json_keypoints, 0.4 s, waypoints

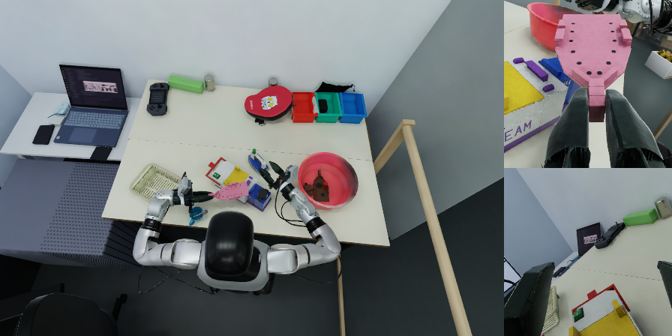R 344 -86 213, 69 71 14, 66 -55 -51, 68. L 230 116 168, 18 -98 -7, -94 -19 29, 9. Camera -127 -45 1083, 47 1 -88, 6 -100 2
{"right": {"points": [261.1, -170.7, 196.1, 315.2, -61.8, 235.6, 373.6, -110.2, 190.1]}, "left": {"points": [208.7, 233.5, 176.9, 216.7, 113.0, 172.5, 243.8, 118.6, 164.1]}}

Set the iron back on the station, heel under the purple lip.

{"right": {"points": [333.7, -183.4, 162.9, 387.4, -77.4, 125.5, 433.5, -125.0, 116.5]}, "left": {"points": [190.5, 242.6, 185.4, 210.8, 127.8, 155.0, 230.2, 133.0, 155.0]}}
